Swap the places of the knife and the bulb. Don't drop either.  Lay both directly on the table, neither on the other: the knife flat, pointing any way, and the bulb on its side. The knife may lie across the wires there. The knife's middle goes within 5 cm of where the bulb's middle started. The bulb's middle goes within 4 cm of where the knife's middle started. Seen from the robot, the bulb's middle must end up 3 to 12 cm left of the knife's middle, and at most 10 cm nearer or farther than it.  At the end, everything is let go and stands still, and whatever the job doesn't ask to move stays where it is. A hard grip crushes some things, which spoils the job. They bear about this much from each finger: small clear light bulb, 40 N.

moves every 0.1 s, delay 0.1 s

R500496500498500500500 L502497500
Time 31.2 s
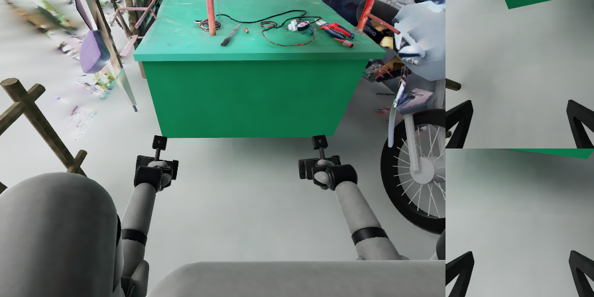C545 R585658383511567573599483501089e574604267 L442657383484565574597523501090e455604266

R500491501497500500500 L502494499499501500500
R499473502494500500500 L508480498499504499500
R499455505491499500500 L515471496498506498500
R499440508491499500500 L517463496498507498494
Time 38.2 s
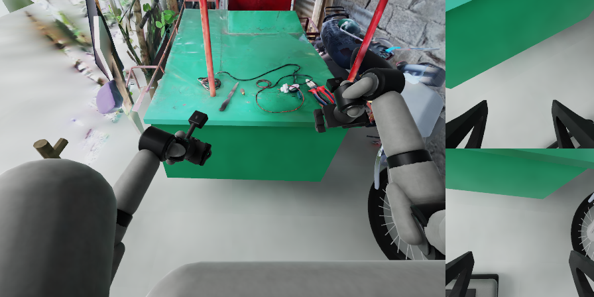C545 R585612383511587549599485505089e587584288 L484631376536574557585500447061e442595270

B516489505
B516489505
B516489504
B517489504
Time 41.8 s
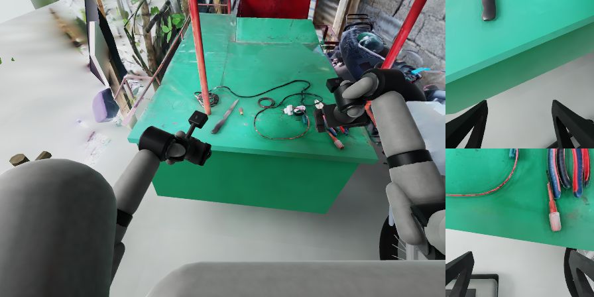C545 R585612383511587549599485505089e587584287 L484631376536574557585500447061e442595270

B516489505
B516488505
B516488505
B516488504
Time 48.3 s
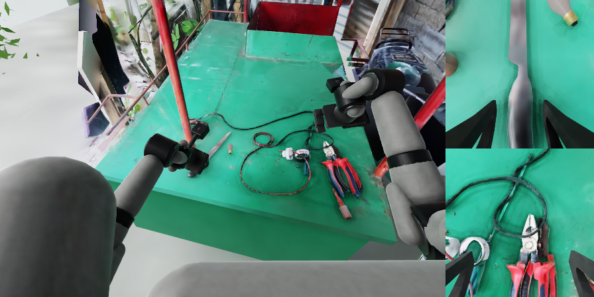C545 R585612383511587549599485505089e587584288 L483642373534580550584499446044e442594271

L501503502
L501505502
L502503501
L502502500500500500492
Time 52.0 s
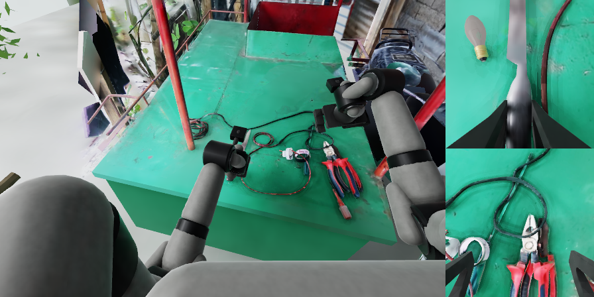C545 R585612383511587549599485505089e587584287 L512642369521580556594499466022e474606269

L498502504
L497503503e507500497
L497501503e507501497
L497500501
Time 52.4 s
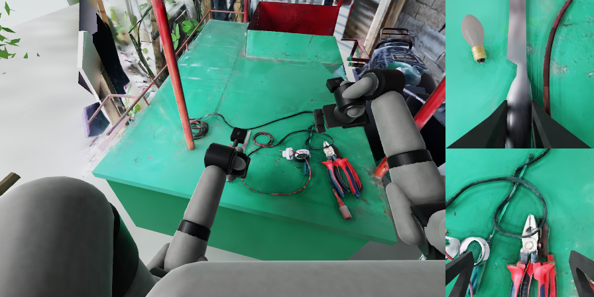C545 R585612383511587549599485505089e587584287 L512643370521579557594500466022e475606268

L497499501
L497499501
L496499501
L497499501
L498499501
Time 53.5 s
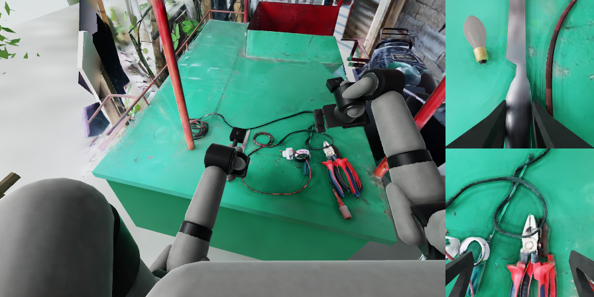C545 R585612383511587549599485505089e587584288 L512643370522579557594498467029e476607268

L498497500
L498492500
L498487501
L498477504
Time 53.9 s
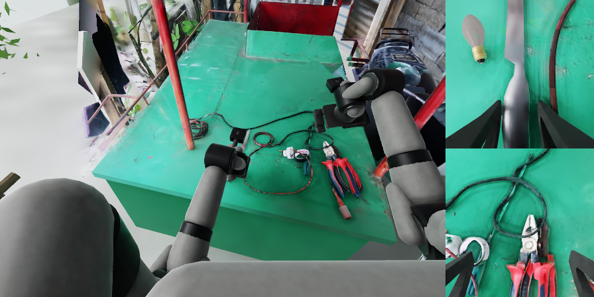C545 R585612383511587549599485505089e587584287 L512643370521579557594498467035e477606268

L500470508
L498475523
L496484532
L498491526
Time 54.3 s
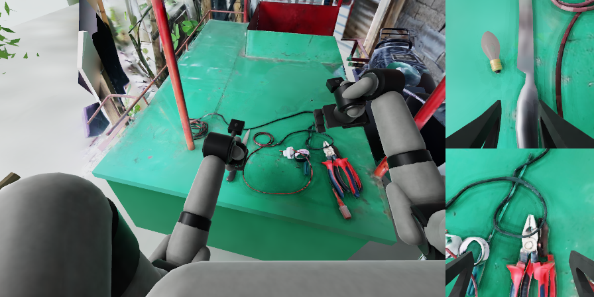C545 R585612383511587549599485505089e587584287 L509638374519580556595500468035e476604272

L502490522501501499505
L503491522501501499505
L500491521
L503490517
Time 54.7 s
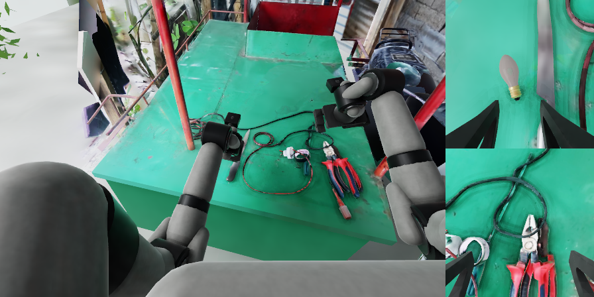C545 R585612383511587549599485505089e587584288 L507638382518581556595500468039e476601279

L503491514
L503491512
L503491511
L503491511
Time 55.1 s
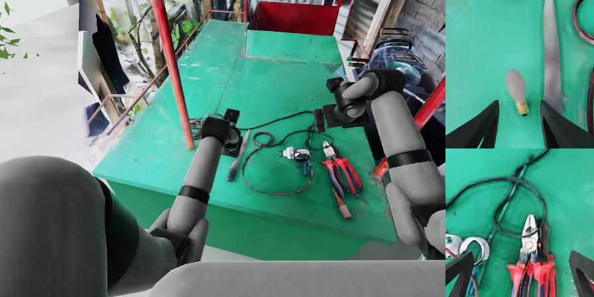C545 R585612383511587549599485505089e587584288 L507638386519581556595500468039e476598283

L503491511
L502491511
L503491508
L504492505
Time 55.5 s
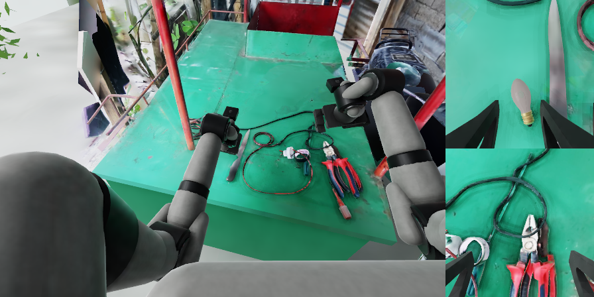C545 R585612383511587549599485505089e587584288 L506638389519581556595500468039e476597285

L505492503
L504493503
L504492503
L504492503
L504493503
L503495502
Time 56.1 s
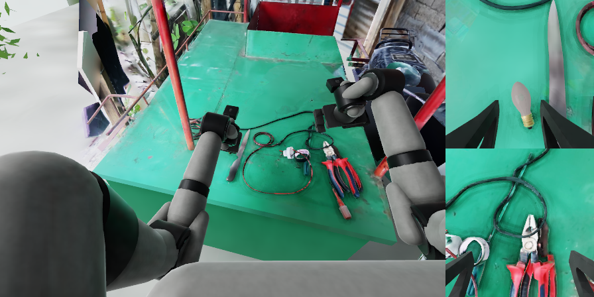C545 R585612383511587549599485505089e587584288 L507637389519580556595500468039e476597285

L502497501
L501498500
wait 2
L501502502
L502505505
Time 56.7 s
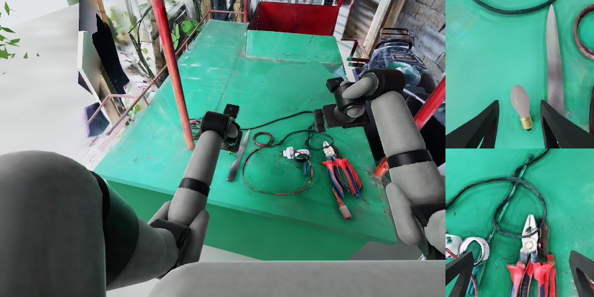C545 R585612383511587549599485505089e587584288 L507636390520580557595500468039e477596286

L502509505
L500510503
L498509503
L498507502
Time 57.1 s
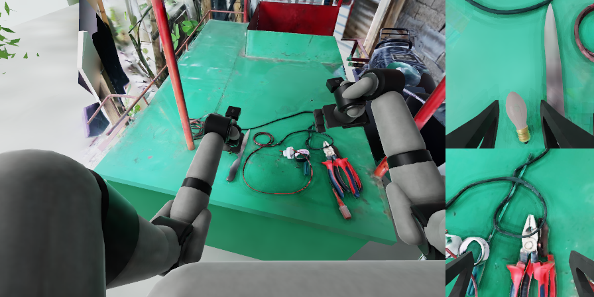C545 R585612383511587549599485505089e587584288 L509639391520580557594499467039e478596286

L498506502500500500500
L499504502
L498506501
L498506501
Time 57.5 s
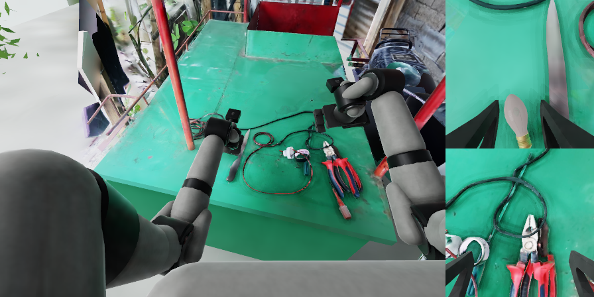C545 R585612383511587549599485505089e587584288 L509642392521580557594499466039e478595287

L497504500
L497501500500500500495
L497501500500500500495
L497501500500500501492
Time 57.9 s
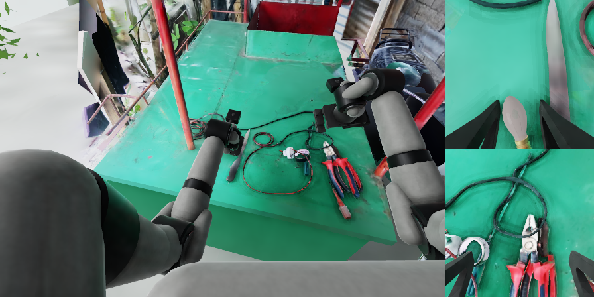C545 R585612383511587549599485505089e587584288 L509643392521579557594499466036e478595287

L497501499500499501492
L497501499499499501492
L497500500500500501492
L497501499500500501492
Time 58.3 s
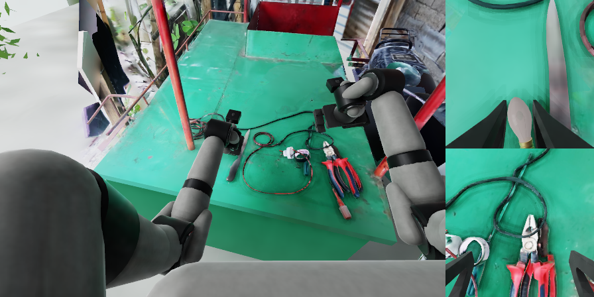C545 R585612383511587549599485505089e587584288 L509643392521579557594499466023e478595287

L499500499500500500492
L500499499500500500493
L500499500500500500493
L500499500500500500495
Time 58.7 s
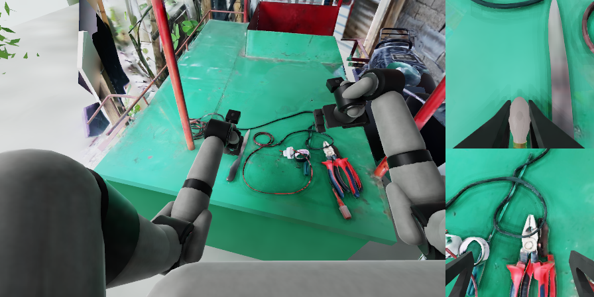C545 R585612383511587549599485505089e587584288 L509644393521579557594499466016e478595287

L500498500500500500506
hold
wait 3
L500494500
L500489500
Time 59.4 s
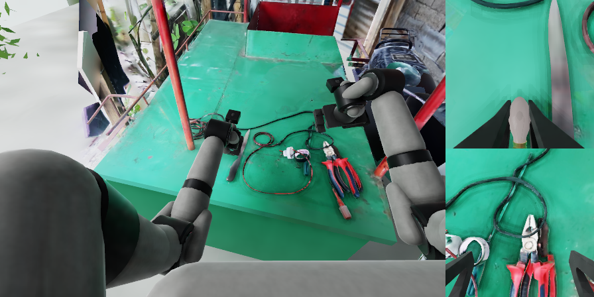C545 R585612383511587549599485505089e587584288 L509643393521579557594499466016e478595287

L498482500
L497478500
L484484499
L474492497
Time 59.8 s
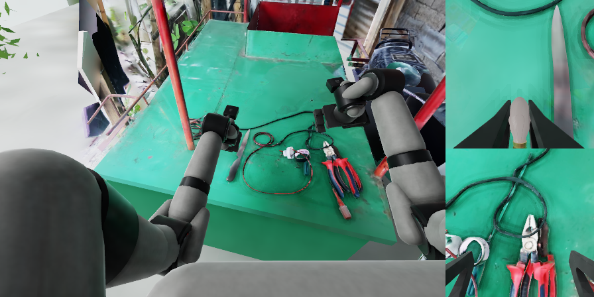C545 R585612383511587549599485505089e587584288 L506638392520579558594500467016e476595287

L477500496
L480502497
L485502496
L484500497
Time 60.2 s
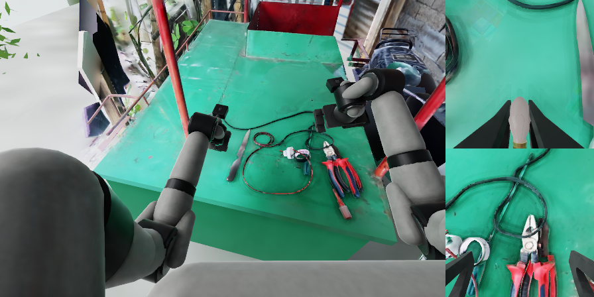C545 R585612383511587549599485505089e587584288 L497637392520579558594501466016e470596285

L488501498
L498505498
L503507499
L503508499
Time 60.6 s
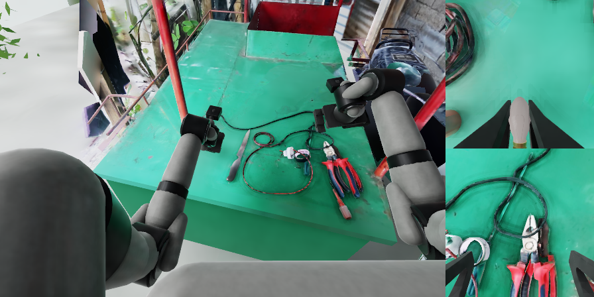C545 R585612383511587549599485505089e587584288 L493639391519579558594502467016e467597284

L502509499
L502507500
L502504500
L502504500
